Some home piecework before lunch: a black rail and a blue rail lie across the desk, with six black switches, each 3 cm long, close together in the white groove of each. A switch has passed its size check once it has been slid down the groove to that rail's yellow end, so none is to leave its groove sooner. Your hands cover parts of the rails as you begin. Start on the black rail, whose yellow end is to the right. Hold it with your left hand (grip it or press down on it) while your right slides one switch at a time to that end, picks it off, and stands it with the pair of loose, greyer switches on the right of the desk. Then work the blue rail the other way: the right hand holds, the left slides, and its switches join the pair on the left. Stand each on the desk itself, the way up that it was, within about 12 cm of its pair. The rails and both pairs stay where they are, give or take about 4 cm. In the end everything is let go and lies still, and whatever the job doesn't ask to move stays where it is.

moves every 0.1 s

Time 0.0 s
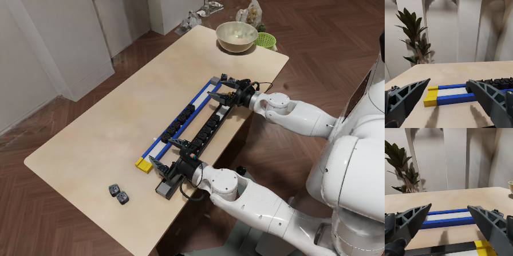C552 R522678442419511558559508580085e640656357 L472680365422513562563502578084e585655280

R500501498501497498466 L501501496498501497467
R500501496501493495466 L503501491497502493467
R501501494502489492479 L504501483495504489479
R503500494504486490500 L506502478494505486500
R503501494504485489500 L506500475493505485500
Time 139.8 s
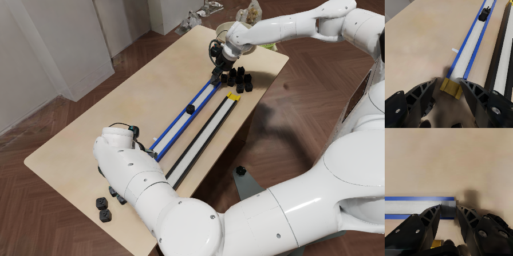C552 R525695472469593520554500584033e616603438 L456688364505588547599500488051e502611276

L520499529502507500500
L520498530501507500500
L520497530501506500500
L520497530501506500500
L519498529501507501500
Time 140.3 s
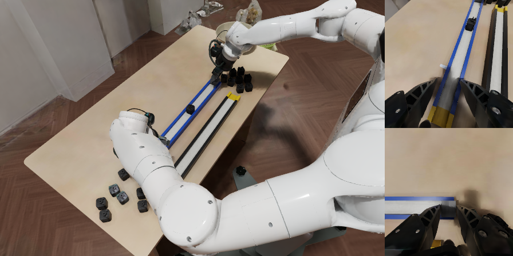C552 R525694472469593520554500584033e616603438 L466688379511587548597501477051e502613284

L519497530501507501500
L519497530501507500500
L519497530501506500500
L518497529501506500500
L518497529501507500500
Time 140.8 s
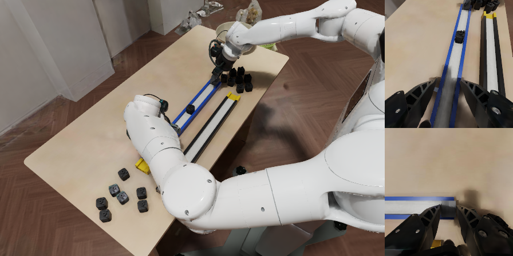C552 R525694472469593520554500584033e616603438 L477688393517586548594501465051e502614294

L519497529502507501500e505506523
L519497530502506501500e506506523
L521498530501506499500
L520499529501506500500
L510497518501504501500
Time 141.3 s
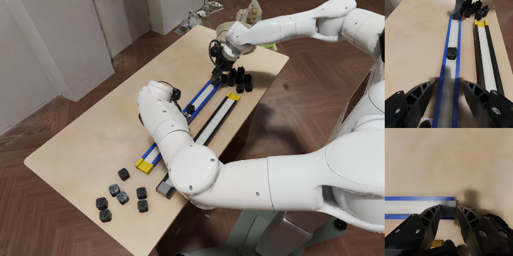C552 R525694472469593520554500584033e616603438 L487687407522585547589502455051e505616306

L509498515501503500500
L509498517500503500500
L512498519501504500500
L506497511
L503498508500502500500
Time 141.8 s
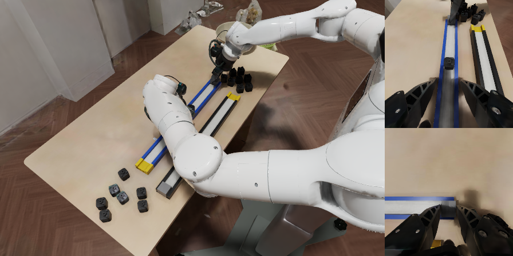C552 R525694472469593520554500584033e616603438 L491687413524585547587502450051e507615312

L504498509
L505498510500502501500
L504498508
L503498507501502500500
L503498507
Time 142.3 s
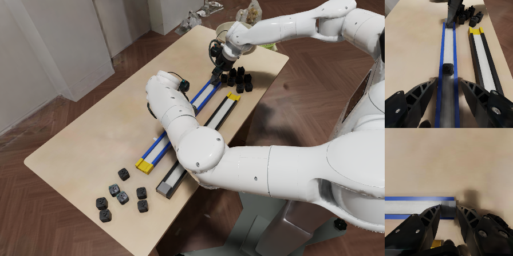C552 R525694472469593520554500584033e616603438 L494687417526585546585503447051e508615317

L502499506
L503498507500501501500
L501498504
L500498502
L498498501
